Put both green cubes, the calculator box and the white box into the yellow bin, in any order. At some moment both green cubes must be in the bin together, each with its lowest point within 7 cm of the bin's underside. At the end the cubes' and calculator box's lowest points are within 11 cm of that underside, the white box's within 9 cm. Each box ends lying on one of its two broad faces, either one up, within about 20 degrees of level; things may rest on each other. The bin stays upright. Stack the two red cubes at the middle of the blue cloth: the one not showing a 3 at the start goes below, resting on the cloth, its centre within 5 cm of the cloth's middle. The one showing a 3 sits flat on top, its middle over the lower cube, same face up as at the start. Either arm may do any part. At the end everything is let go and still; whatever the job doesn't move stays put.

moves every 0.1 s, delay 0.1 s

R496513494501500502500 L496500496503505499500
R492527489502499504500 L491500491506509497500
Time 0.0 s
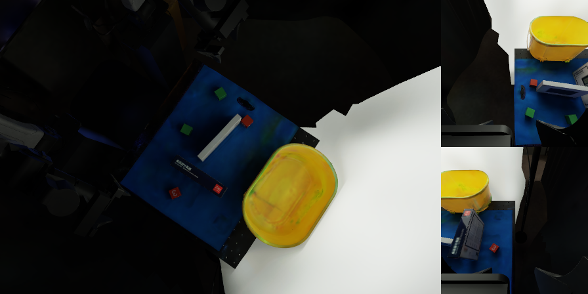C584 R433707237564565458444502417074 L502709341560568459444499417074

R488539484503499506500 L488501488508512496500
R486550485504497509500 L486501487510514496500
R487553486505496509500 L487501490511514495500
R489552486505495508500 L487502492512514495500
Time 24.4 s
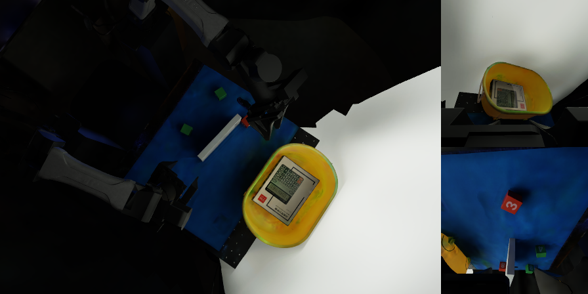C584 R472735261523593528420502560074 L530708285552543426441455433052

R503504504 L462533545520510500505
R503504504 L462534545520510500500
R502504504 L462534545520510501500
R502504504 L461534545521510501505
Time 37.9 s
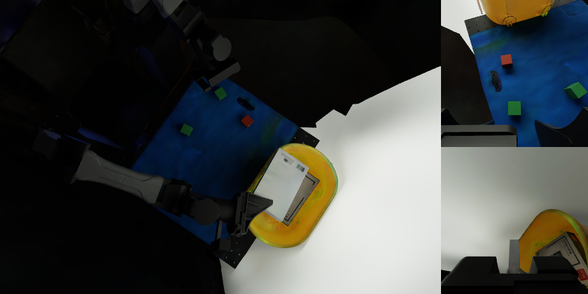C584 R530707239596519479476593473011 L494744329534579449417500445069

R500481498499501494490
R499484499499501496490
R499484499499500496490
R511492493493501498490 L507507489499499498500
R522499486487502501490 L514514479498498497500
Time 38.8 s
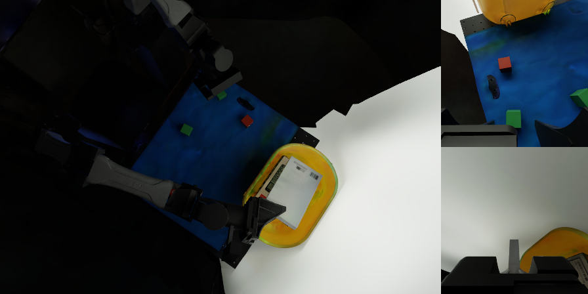C584 R537704235597511477480589459011 L497750324535579449417502445069

R510547509489501513490 L508521491501498501500
R508547511491500513490 L503520495502499503500
R506534509492500510490 L501518497502499503500
R504527505495501507490 L500516498502499503484
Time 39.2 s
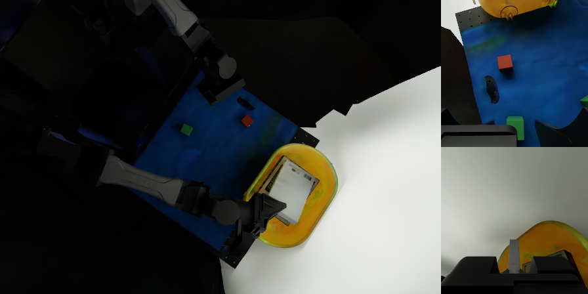C584 R540719236595521477470581450011 L498756323534580451417502444069

R502521502497501505490 L500512498501499503484
R501511500498502503490 L501509497500499502460
R501505500 L501508497500499501460
R501503501 L502506497500499501460
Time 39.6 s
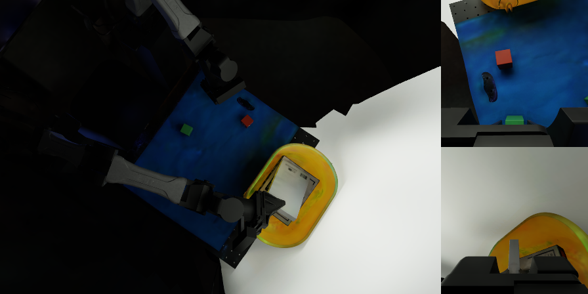C584 R541725237594525477466578448011 L498758323533582453417501444035

R501504501 L502505497500499501474
R501504501 L501505497499499501474
R501504501 L501505497499499501474
R501501503499501502520 L501505497
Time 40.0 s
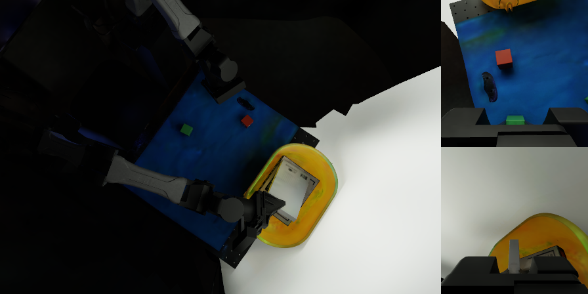C584 R541725237594525477466578448011 L498758323533582453417501444026

R502498504499501502520 L501505497
R502499504499501502518 L502505497
R500508504500501504500 L501505497
R495510500501501506500 L502487498499499500490
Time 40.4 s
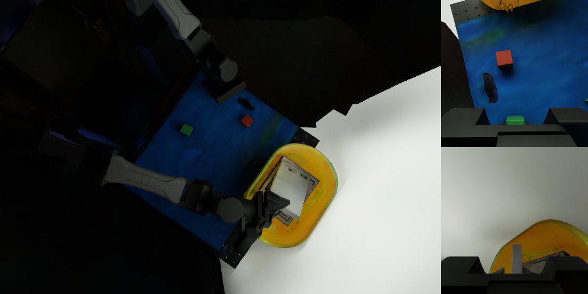C584 R542720237595521476470579446030 L498758323533582453417501444026

R491506495501500507500 L503470498497499499490
R489501492501499507500 L510460491495499497490
R488495492501498506500 L515455485492499496490
R487492490501498506500 L518456480491499496490
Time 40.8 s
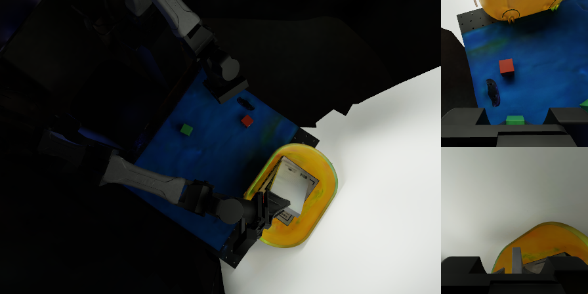C584 R541717236595521477470579446030 L501752321536579451418501443026

R488498493501499506500 L510471485494499498490
R484492497501499508500 L514471478494499499490
R479490499502499510500 L519470470493499499490
R470485507500498513500 L524469465493499498490
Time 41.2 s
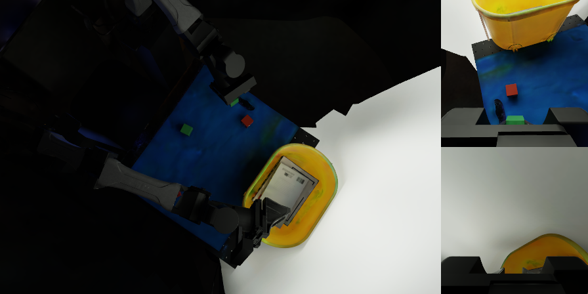C584 R540711232596519478472580446030 L509738312542571444419502441026

R463476512496498514500 L523473465493499498490
R458474516493497515500 L517480468495499500490
R465485515494497514500 L509491478497500502490
R465508521494497518500 L510492479498499501490
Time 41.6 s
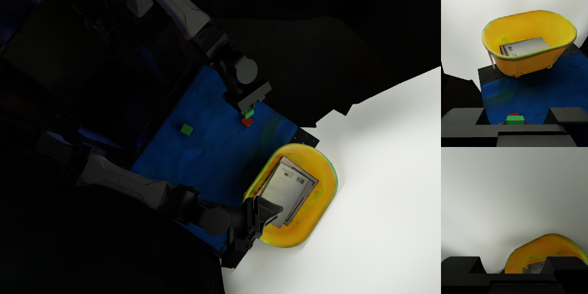C584 R532698234596520479471577443030 L518728302546564439420501440026

R463532526495497522500 L511491477497499501490
R459549530495497527500 L516487470496499500490
R467545528496498524500 L512490476
R466536530494497521500 L512490477497499500490
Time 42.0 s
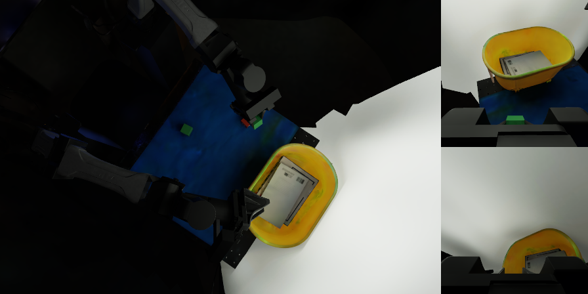C584 R523698241594529481466570437030 L524722292548559435420499440026

R462530530493498519500 L514491476497499500490
R455531532492498520500 L518489470497499499490
R463526524493499517500 L512495477
R463526525493499517500 L512496477498499500490
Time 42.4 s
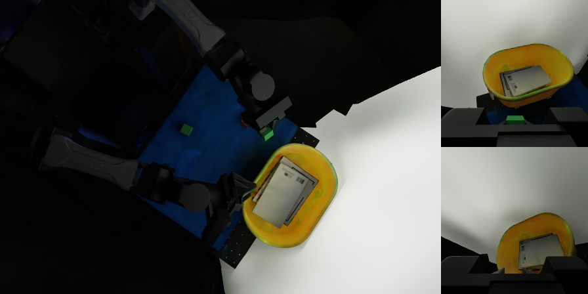C584 R516700249592536483462564433030 L530717284551554432420499440026

R461532525493499518500 L514497475498499500490
R455540529493499521500 L520495468496498499490
R461537524494499519500 L514499476
R460535525493499519511 L513504476498498500490
